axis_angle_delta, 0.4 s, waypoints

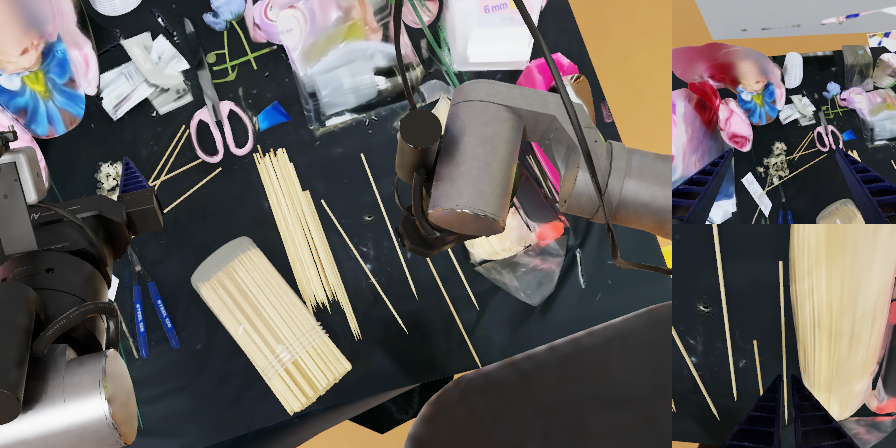R 293 -132 24, 0 0 -100, 7 -100 0, 12. L 437 216 244, 80 -13 -58, -15 -99 3, 103. Camera 155 60 1009, 20 -7 -98, -35 -94 0

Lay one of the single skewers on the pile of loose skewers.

right position: -0.2 0.2 -1.3; rotation: -0.40 0.71 -0.59 0.2; gripper: 1.1
